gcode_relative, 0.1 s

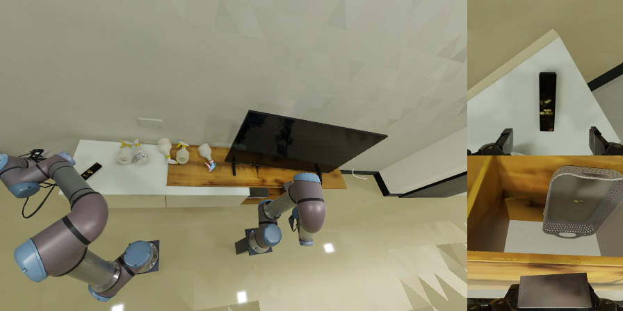R 303 -650 53, 87 4 -50, -4 100 0, 73. L 450 757 173, 33 -26 -91, 63 78 0, 87. Camera -119 201 1299, 49 -30 -82, -15 -95 26

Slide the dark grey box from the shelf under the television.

T1 G91 G1 X10.0 Y3.2 Z-2.0 A0.0 B0.0 C-1.3 S33.3
T2 G91 G1 X0.0 Y0.0 Z0.0 A0.0 B0.0 C0.0 S87.6
